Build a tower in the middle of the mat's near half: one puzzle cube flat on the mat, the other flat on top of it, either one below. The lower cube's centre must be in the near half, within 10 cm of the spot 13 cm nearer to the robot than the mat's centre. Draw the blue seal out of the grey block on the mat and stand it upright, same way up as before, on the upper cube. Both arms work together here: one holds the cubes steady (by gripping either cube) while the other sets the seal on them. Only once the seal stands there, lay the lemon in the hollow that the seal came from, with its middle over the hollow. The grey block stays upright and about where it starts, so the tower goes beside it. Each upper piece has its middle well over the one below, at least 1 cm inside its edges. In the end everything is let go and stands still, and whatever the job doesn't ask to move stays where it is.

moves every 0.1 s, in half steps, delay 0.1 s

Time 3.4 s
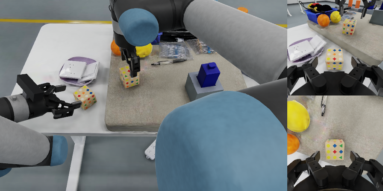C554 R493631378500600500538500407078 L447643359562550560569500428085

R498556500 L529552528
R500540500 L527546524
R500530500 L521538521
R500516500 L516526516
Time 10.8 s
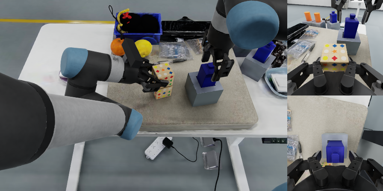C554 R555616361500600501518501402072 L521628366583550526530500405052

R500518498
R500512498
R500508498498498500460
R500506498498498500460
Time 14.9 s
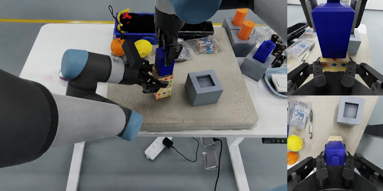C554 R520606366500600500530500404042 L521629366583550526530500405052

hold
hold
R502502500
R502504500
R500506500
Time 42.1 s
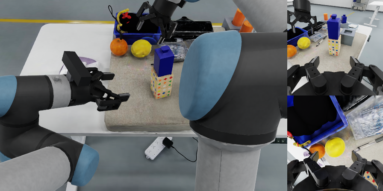C554 R509626414459591490579530447085 L489614346573549546553500415078

hold
hold
hold
hold
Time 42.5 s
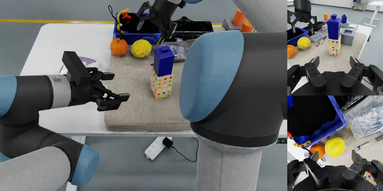C554 R509626413459591491578530445085 L489614346573549546553500415078

hold
hold
hold
hold
hold
hold
hold
hold
hold
hold
hold
hold
hold
hold
hold
hold
hold
hold
hold
hold
hold
hold
hold
hold
hold
hold
hold
hold
hold
hold
hold
hold
hold
hold
hold
hold
hold
hold
hold
hold
hold
hold
hold
hold
hold
hold
hold
hold
hold
hold
hold
R498500500
hold
hold
hold
hold
hold
hold
hold
hold
hold
hold
hold
hold
hold
hold
hold
hold
hold
hold
hold
hold
hold
hold
hold
hold
hold
hold
hold
hold
hold
hold
hold
hold
hold
hold
hold
hold
hold
hold
hold
hold
hold
hold
hold
hold
hold
hold
hold
hold
hold
hold
hold
hold
hold
hold
hold
hold
hold
hold
hold
hold
hold
hold
hold
hold
hold
hold
hold
hold
hold
hold
hold
hold
hold
hold
hold
hold
hold
hold
hold
hold
hold
hold
hold
hold
hold
hold
hold
hold
hold
hold
hold
hold
R500500502
R498500502
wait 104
R500500498500504500500
R500500498500508500500
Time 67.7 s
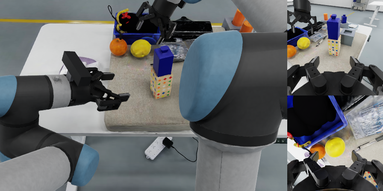C554 R509626414459591491578530445085 L489614346574549546553500415078

R500498498500508500500
hold
R500496500
R500496500
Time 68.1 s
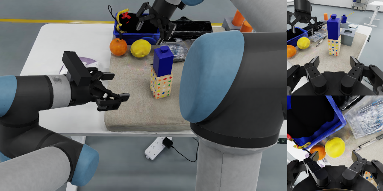C554 R509627413458591492576530442085 L489614346574549546553500415078

R502496498
R502496498
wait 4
R500498502
hold
hold
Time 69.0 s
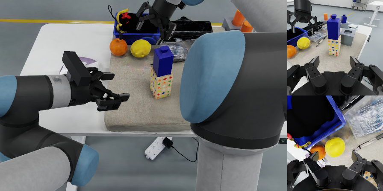C554 R509626413458591492576530442085 L489614346573549546553500415078

hold
hold
R500502500498496500500
R500502502498492500500
R500502502500492500500
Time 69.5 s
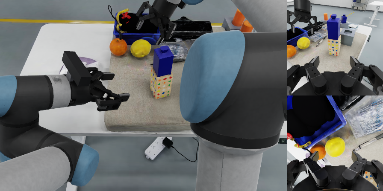C554 R509626413458590491577530443085 L489614346573549546553500415078

hold
hold
hold
hold
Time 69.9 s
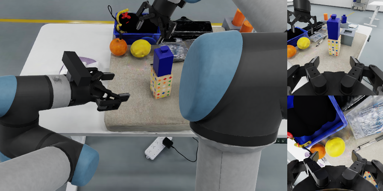C554 R509626414458590491578530445085 L489614346573549546553500415078

R498502498500504498500
R498502498500508498500
R498500498500508500500
hold
hold
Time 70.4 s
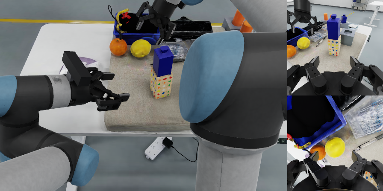C554 R509626414459591492576530442085 L489614346573549546553500415078

hold
hold
hold
hold
hold
hold
hold
hold
R502500500
hold
hold
hold
hold
hold
hold
hold
hold
hold
hold
hold
hold
hold
hold
hold
hold
hold
hold
hold
hold
hold
hold
hold
hold
hold
hold
hold
hold
hold
hold
hold
hold
hold
hold
hold
hold
hold
hold
R498500500
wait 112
R500502500
R498502500
hold
hold
hold
hold
hold
hold
hold
hold
hold
hold
hold
hold
hold
hold
hold
hold
hold
hold
hold
hold
hold
hold
hold
hold
hold
hold
hold
hold
hold
hold
hold
hold
hold
hold
hold
hold
hold
hold
hold
hold
hold
hold
hold
hold
hold
hold
hold
hold
hold
hold
hold
hold
hold
hold
hold
hold
hold
hold
hold
hold
hold
hold
hold
hold
hold
hold
hold
hold
hold
hold
hold
hold
hold
hold
hold
hold
hold
hold
hold
hold
hold
R500500502
hold
hold
hold
hold
R495496495508506487500
R489494490515512476500
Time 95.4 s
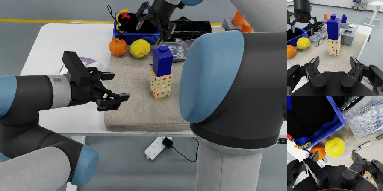C554 R508626414458591492576530442085 L489614346573549546553500415078

R485492488518514470500
R487490490518512474500
R493492493510506485500
R499494496505504493500
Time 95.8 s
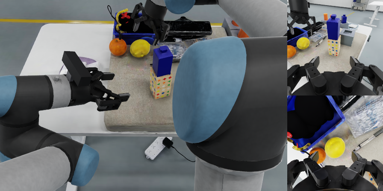C554 R506626412472596503576524439085 L489614346573549546553500415078

R502494498
R502494500
R502494500
R502494500
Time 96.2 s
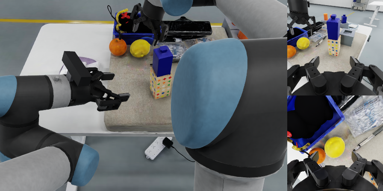C554 R506626411475597505575523438085 L489614346573549546553500415078

R502496500
hold
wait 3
R505506507495494509500
R512514514489490519500
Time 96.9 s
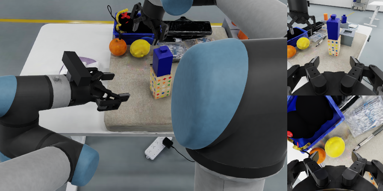C554 R506625411475597505576523439085 L489614346573549546553500415078

R504534513482486528500
R491550507480486530500
R480560499485490520500
R478560499495496509500
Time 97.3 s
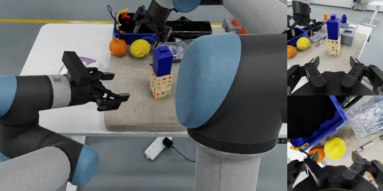C554 R506631413460592494576529442085 L489614346573549546553500415078

R480554497
R480548497
R486536496
R488530496
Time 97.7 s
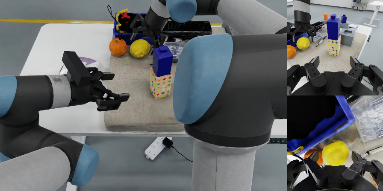C554 R503638413459591493576530443085 L489614346573549546553500415078

R494520497
R494514497
R496510497498500500460
R498508498498500500460
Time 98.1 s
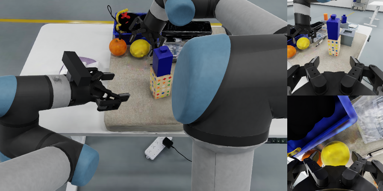C554 R502640412459591493576530443084 L489614346573549546553500415078

R498506500498500500460
R500504500498500500460
R500502500500500500460
R500500500500500500460
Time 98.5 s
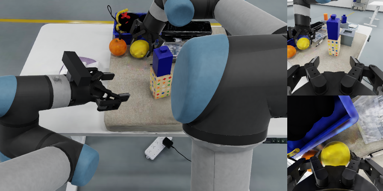C554 R501641412459591492576529442065 L489614346573549546553500415078

R500500500500500500460
hold
hold
hold
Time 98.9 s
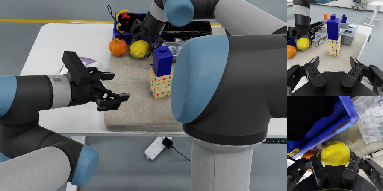C554 R501641412459591492576529442065 L489614346573549546553500415078

R504494501
R506486501
R514470504
R519456507
R544452486503500494490
R563454464504500488490
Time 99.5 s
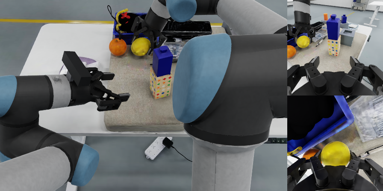C554 R503638412459591491576529442064 L489614346573549546553500415078

R591452438506498483490
R604446429507498481490
R612446416507498479490
R610446414507500477490
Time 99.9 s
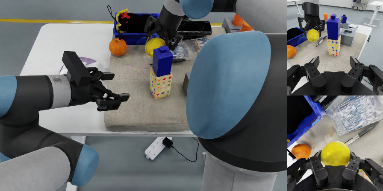C554 R519630401469595493580522444064 L489614346573549546553500415078

R607450408507498477490
R606450405507498477490
R598456398505498478490
R593458393505498478490
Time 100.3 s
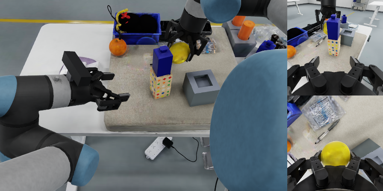C554 R537622384483598496583512445064 L489614346573549546553500415078

R585464396505498478490
R578468402507498479490
R558494427506500483490
R541518447506500487490
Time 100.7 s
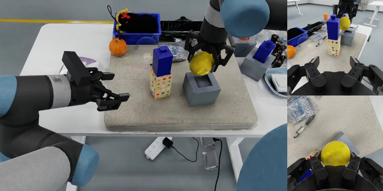C554 R551617366496600498585503447064 L489614346573549546553500415078

R519532476503500492490
R510528489
R504520501
R502516500
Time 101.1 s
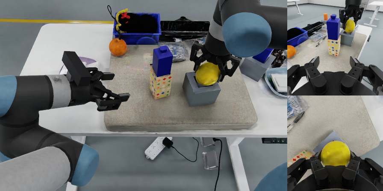C554 R555622362500600500585500447064 L489614346573549546553500415078

R502508500
R502504498
R502504498
R502504498
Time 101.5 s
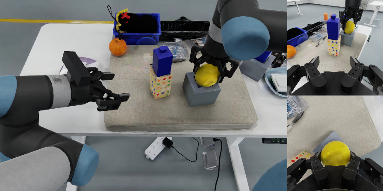C554 R555623362500600500585500447064 L489614346573549546553500415078

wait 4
R502502498500500500521
R502500498500500500521
R502498498500500500521
R500496500500500500515
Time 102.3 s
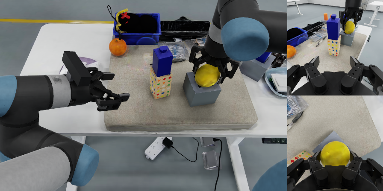C554 R555624362500600500585500447076 L489614346573549546553500415078

R500472500
R500448500
R500410502
R500390502
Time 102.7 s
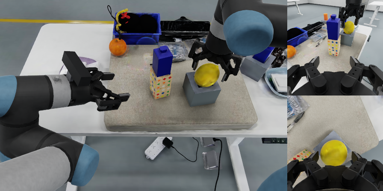C554 R555619361500600499585499447085 L489614346573549546553500415078

R499384504
R500394502
R500418502
R500434502
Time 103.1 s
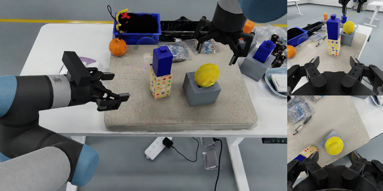C554 R555601361500600499585499447085 L489614346573549546553500415078

R500462502
R500478502
R500490500
R500490500
